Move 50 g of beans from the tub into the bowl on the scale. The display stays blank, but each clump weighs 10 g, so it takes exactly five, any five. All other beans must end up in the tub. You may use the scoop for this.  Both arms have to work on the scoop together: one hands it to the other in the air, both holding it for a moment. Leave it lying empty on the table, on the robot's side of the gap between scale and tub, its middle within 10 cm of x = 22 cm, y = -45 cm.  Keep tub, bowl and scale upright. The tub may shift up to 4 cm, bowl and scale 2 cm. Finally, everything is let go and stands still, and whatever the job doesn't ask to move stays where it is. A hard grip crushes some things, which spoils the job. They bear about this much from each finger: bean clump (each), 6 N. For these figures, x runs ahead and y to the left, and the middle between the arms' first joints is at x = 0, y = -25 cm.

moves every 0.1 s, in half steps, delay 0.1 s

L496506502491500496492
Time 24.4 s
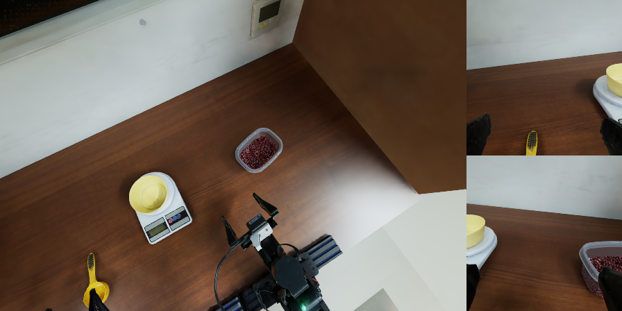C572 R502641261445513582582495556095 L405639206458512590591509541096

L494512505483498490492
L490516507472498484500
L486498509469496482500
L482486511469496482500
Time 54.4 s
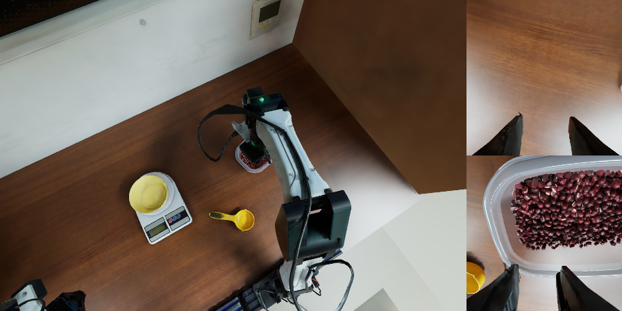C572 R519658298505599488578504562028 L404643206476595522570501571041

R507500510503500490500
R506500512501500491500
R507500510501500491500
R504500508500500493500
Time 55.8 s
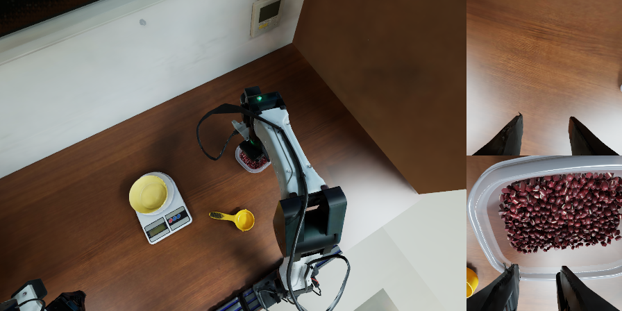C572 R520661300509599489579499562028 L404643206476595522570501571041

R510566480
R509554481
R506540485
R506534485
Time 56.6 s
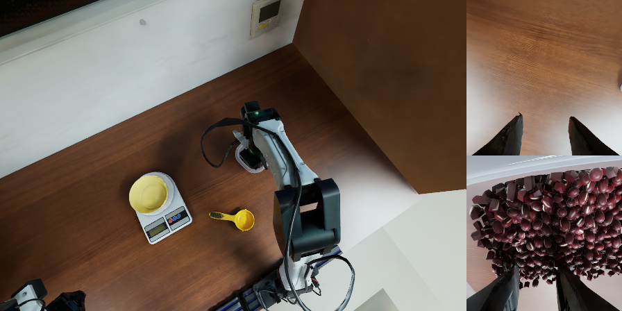C572 R520672298509599489579499561028 L404643206476595522570501571041

R506514492
R506514492
R503508492
R501506491
R501506491
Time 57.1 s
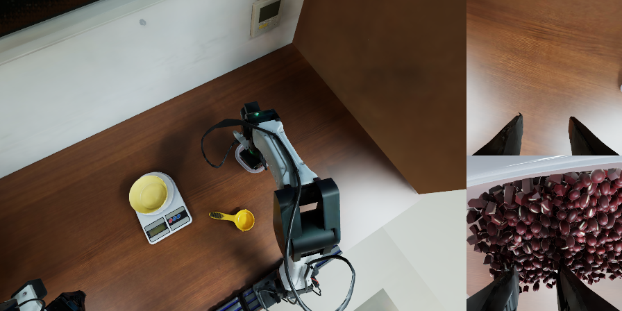C572 R520673298509599489579499561028 L404643206476595522570501571041

R503504492
R502502494498500499492
R501500496498500499492
R500500500500500500495
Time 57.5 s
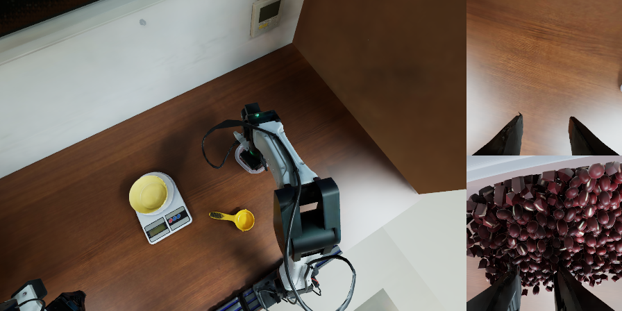C572 R521674297510599489579499561023 L404643206476595522570501571041

R499498502
R497488510504500501500
R494480518509500501500
R491438523509500501500
R487396528509500501500
R478368531520496510500
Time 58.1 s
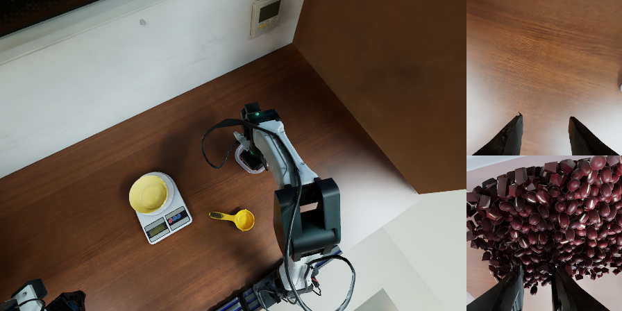C572 R521671296510599486579500561021 L404643206476595522570501571041

R469366532531490518500
R471398519527490517500
R474424518522492514500
R479452515516492509500
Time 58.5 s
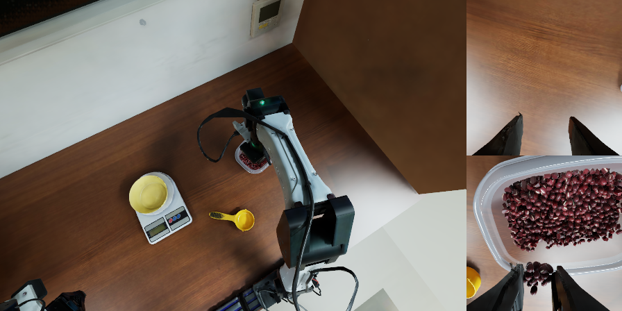C572 R519657299507600493579499561021 L404643206476595522570501571041

R483464510511494508500
R485464511511494508500
R485464511511494505500
R487466511511494505500
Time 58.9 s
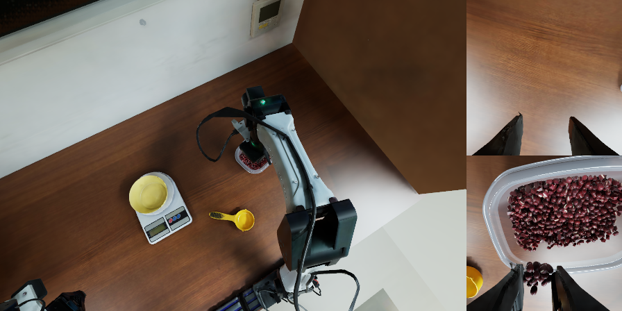C572 R518655299505600495578499562021 L404643206476595522570501571041

R491474509509496504500
R498486503
hold
hold
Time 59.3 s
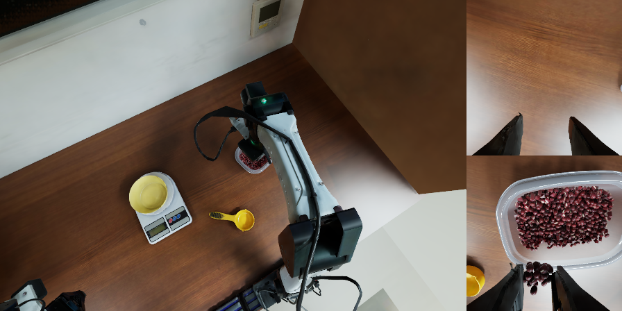C572 R517651300503600499577498564021 L404643206476595522570501571041

hold
R484502495
R467502488502498501500
R441502479502494504500
R427502471502494504500
R422506468502494504500
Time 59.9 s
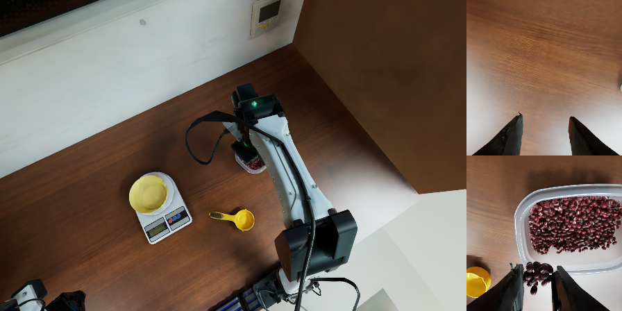C572 R510650298502600501574498568021 L404643206476595522570501571041

R422510465499496504500
R424512465499498504500
R424512465501500506500
R424510465502500504500
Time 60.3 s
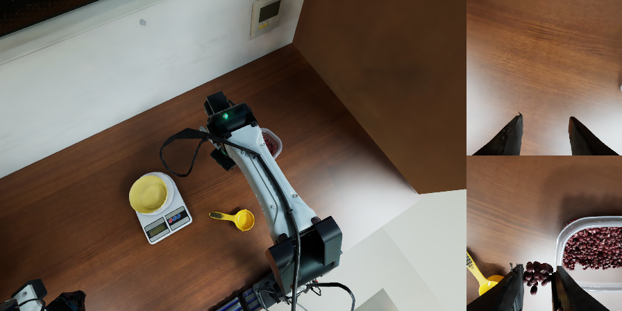C572 R496650294499600503568499573021 L404643206476595522570501571041

R424510465500498503500
R423510466500498503500
R422510471502498504500
R422508475502500504500
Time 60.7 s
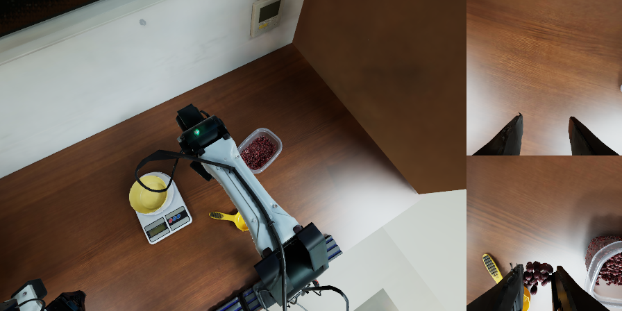C572 R483650288496600504564499577021 L404643206476595522570501571041

R419508478502500504500
R418514480502500504500
R417524479500498503500
R417530479499498502500
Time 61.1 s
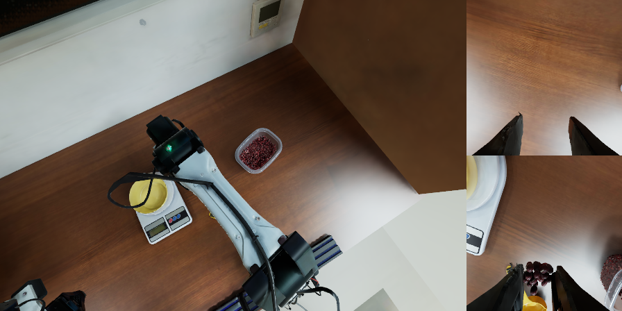C572 R469647283492599508560498580021 L404643206476595522570501571041

R417528479499498502500
R418528480499498502500
R417526479499498502500
R417528479500498500500
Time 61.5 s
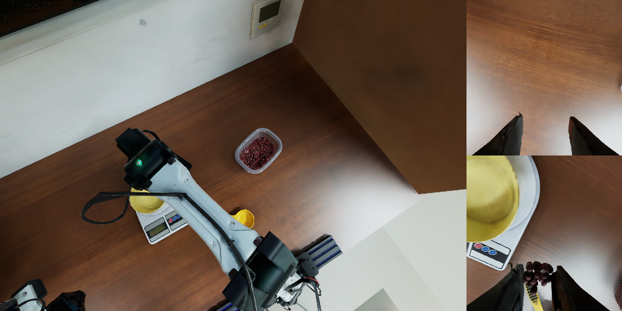C572 R455647278488599509555499584021 L404643206476595522570501571041

R418528477500498500500
R420530477498498499500
R423532476500498497500
R427548481500498497500
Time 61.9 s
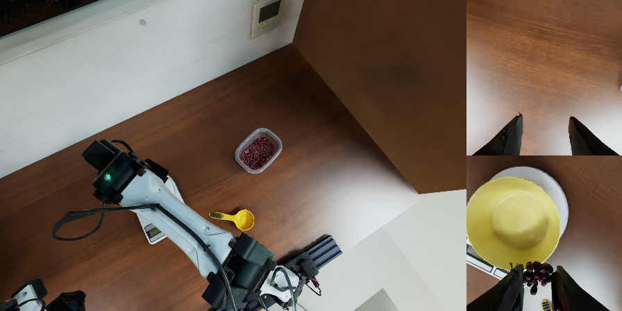C572 R440647274483598511550499587021 L404643206476595522570501571041

R433564483501498496500
R454586496499502494500
R468594506499504494500
R489588509499506492500
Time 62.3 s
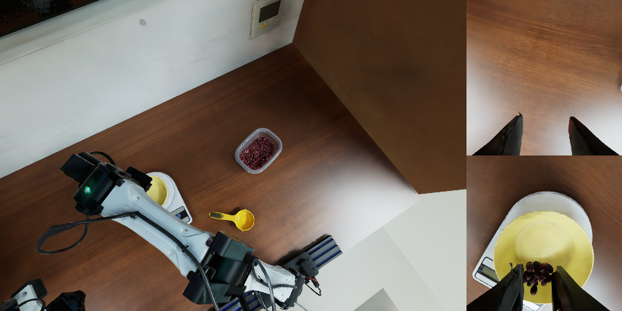C572 R430651270480597511546500589021 L404643206476595522570501571041

R502590507495506486500
R507590508495506486500
R507586508495506486500
R511582505495506486500
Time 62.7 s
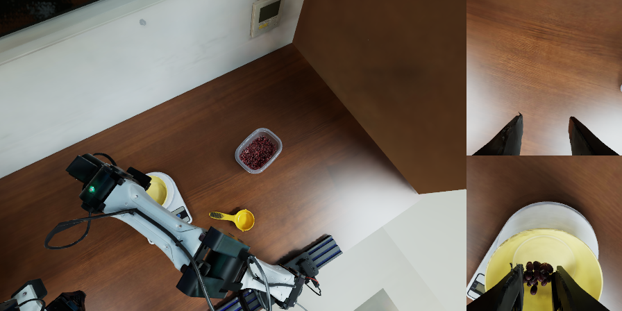C572 R426657272478597512546500589021 L404643206476595522570501571041

R511576505497506488500
R514568505497506488500
R515566506497506488500
R514568508497506488500
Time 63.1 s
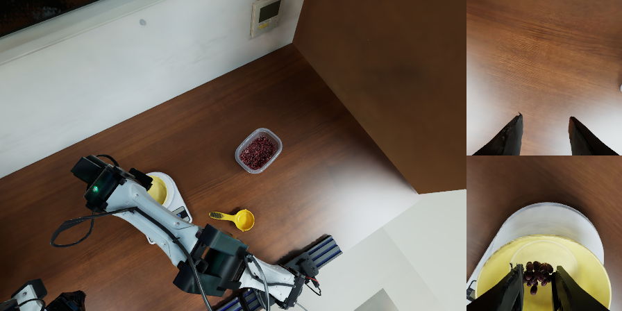C572 R426661272479597511546500589021 L404643206476595522570501571041

R516572509497506488500
R516572509497506488500
R517566507495506486500
R518560506497506488500
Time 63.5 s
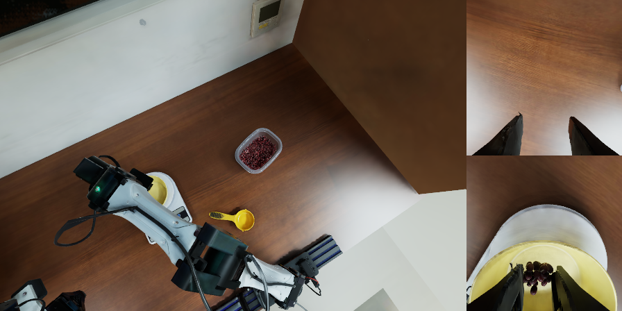C572 R425663272479597512546500589021 L404643206476595522570501571041

R516556505497506488500
R516552505497506488500
R515550506497506488500
R515550506497506488500
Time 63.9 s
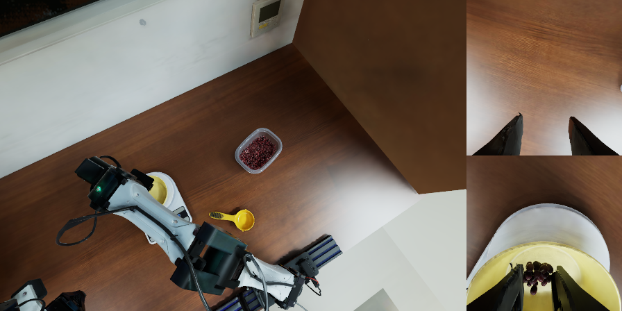C572 R425665272479597511546500589021 L404643206476595522570501571041

R512542504497504490508
R511524505499504494508
R508510506501502498505
R504504505
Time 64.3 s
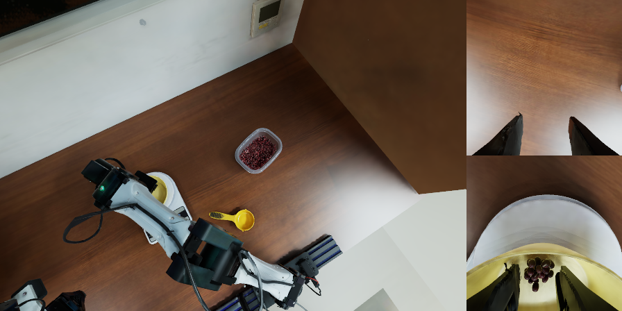C572 R427670272484598509547500588027 L404643206476595522570501571041

R503500502
R499496502
R499494502
R500494500
R499494502
R500496500
R500496500
R500496500
R500496500
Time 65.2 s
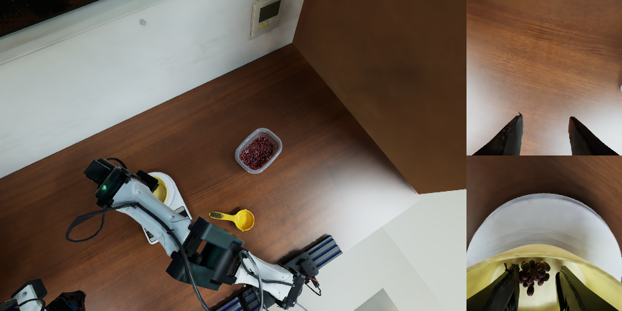C572 R427671273484598510548499588028 L404643206476595522570501571041

R500496500
R500496500
R500496500
R500496500
R500496500
R500496500
R500496500
R500496500
R500496500
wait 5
R493488502500500503500
R488480506504500505500
R497434500504500505500
R505388496504500505500
R518366503503506510500
R525366513507512515500
R549414521500520510500
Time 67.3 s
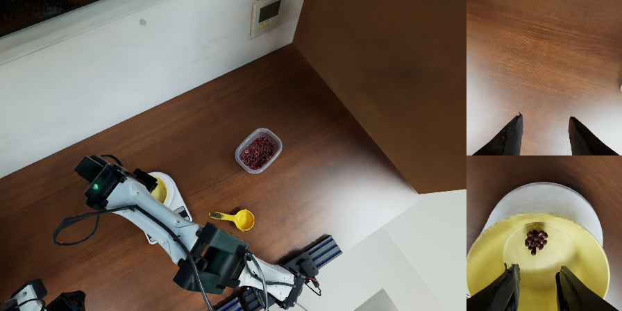C572 R431659272485598510549499587028 L404643206476595522570501571041

R563460526495526506500
R576500521488530499500
R579514518487530498500
R546510509490520500500
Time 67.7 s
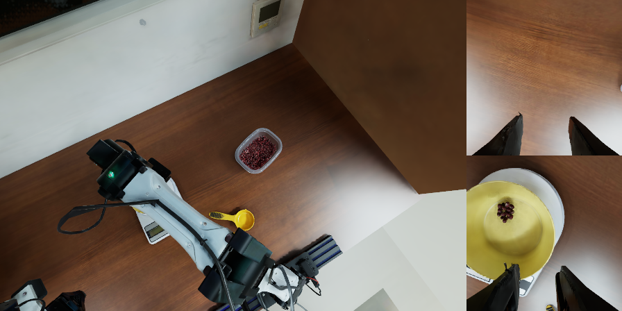C572 R442650276485598511558499581028 L404643206476595522570501571041

R542502506490520503500
R550500509490524503500
R538500503490518503500
R546500511490522503500
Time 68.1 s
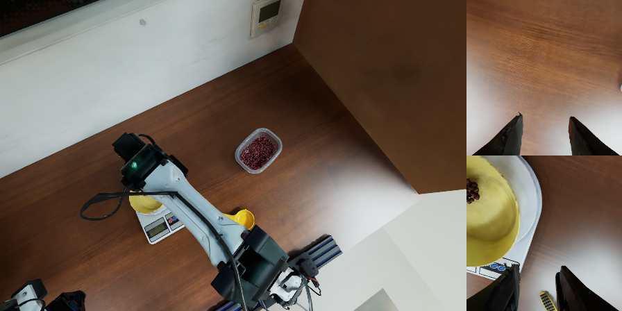C572 R455652279489599508568501573028 L404643206476595522570501571041

R555504510489524502500
R539504504490518503500
R543502512492520504500
R549504514492524504500
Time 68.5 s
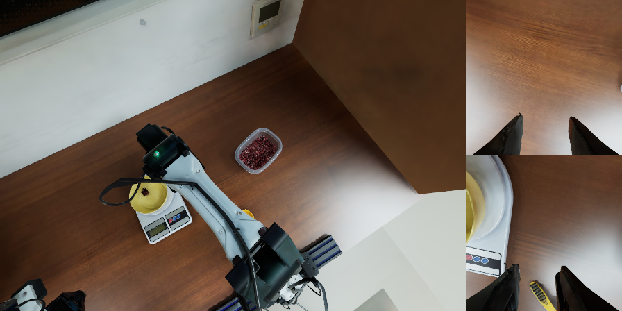C572 R465653282492599505576503565028 L404643206476595522570501571041

R561506515489528505500
R568504522489530505500
R568504522489530505500
R565506520489528505500
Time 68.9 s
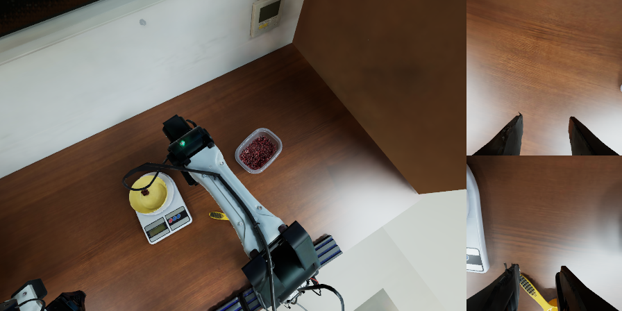C572 R477654286492600503585505553028 L404643206476595522570501571041

R566508518488528503500
R567508517489528502500
R568508515489530502500
R568506515489530502500
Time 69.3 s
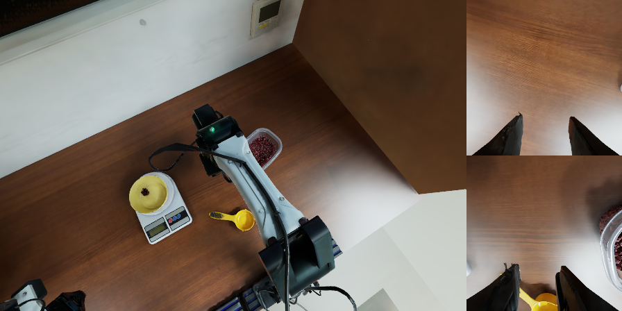C572 R490656291493600500592507539028 L404643206476595522570501571041

R570506516488530503500
R565506516488528503500
R541506508490518503500
R531508505490516503500
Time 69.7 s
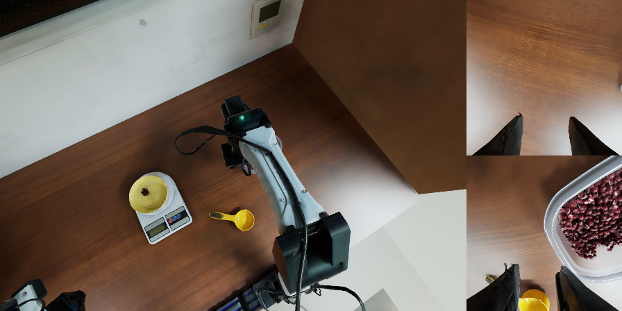C572 R504656295493600498597507523028 L404643206476595522570501571041

R528510506490516503500
R528512506488516503500
R527512507490514503500
R519514509490512503500
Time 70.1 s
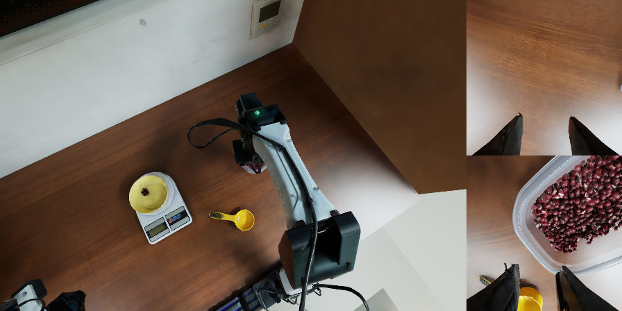C572 R511656296493600496599508515028 L404643206476595522570501571041

R510514510490510503500
R507514508490508503500
R505516511492508504500
R505514514492508504500
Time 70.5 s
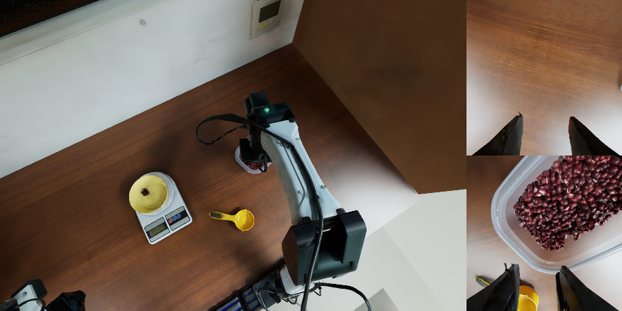C572 R515656296493600495599508511028 L404643206476595522570501571041

R505514514492508504500
R503514512493508502500
R496514509493504502500
R491514509493504502500
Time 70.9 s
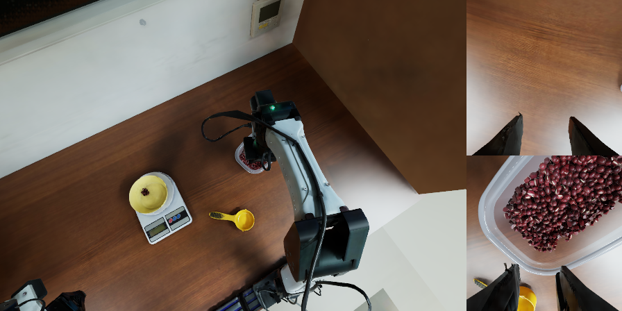C572 R517656297493600494599508508028 L404643206476595522570501571041

R490514507493502502500
R490512507493502502500
R490512507495502504500
R491512506495502504500
R493506502
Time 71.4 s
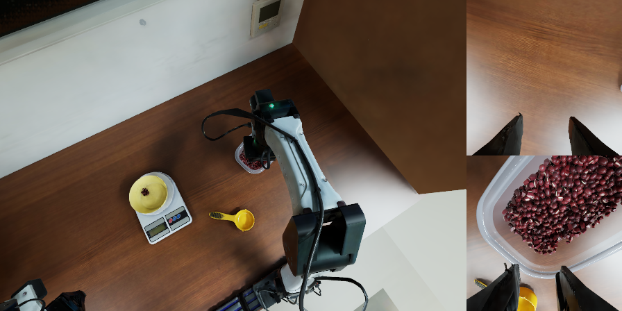C572 R517657298492599493599508507028 L404643206476595522570501571041

R496502502
hold
hold
hold
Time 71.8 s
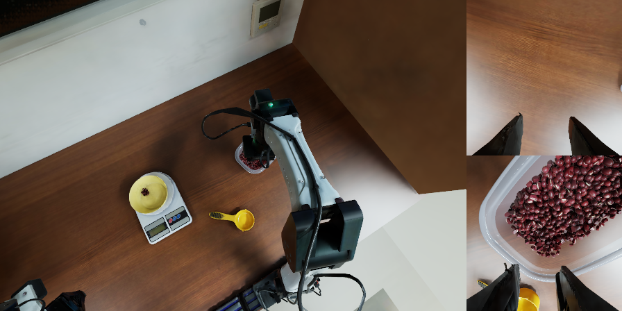C572 R516658298491599492599510506028 L404643206476595522570501571041

hold
R498514499
R497526498
R496552492
R494578488498502499500
R497580480494502498500
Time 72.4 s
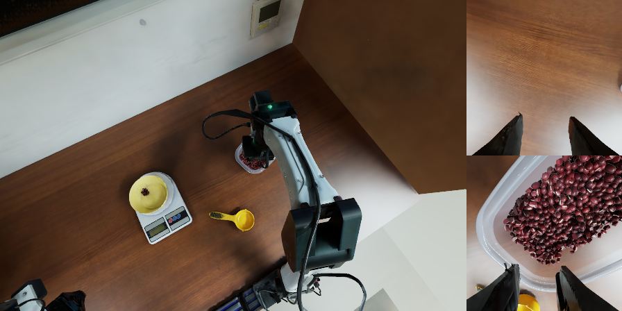C572 R516662299490599494599510506028 L404643206476595522570501571041

R498570479492502497500
R497550483
R498538486
R498526486
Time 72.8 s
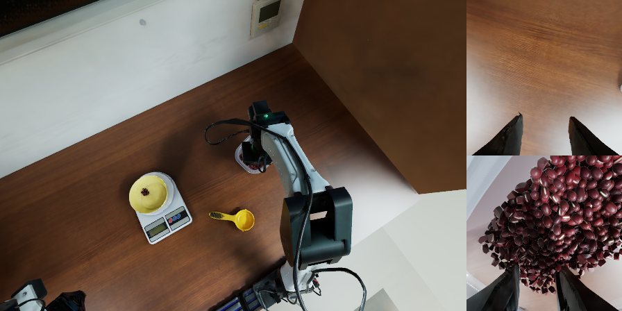C572 R516671298491599492599510504028 L404643206476595522570501571041

R498520486
R497516488
R498516489
R498514489
R498514489
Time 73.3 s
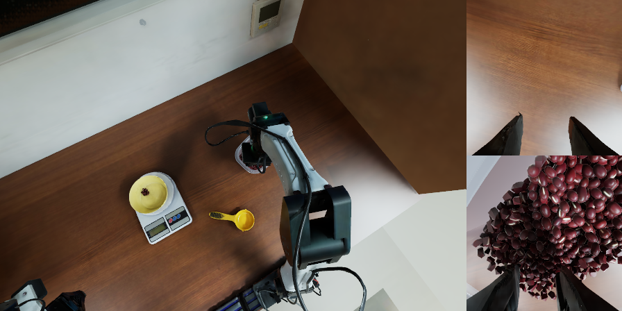C572 R516672298491599492599510504028 L404643206476595522570501571041

R498512489
R498510489
R498508493500498500500
R497508500503498500500
